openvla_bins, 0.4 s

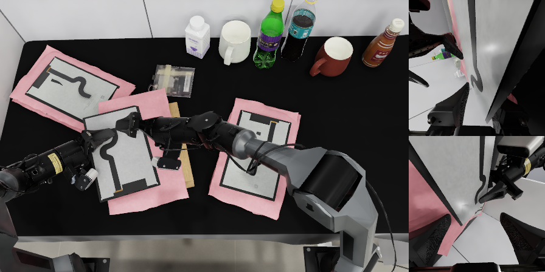R -162 -15 804, -82 -3 57, -56 -15 -81, 100. L -246 7 844, 66 -39 64, -46 47 75, 36. Camera 857, -1 -39 -92

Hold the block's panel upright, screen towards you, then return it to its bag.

160 114 117 127 126 126 254 110 132 123 128 128 128 92
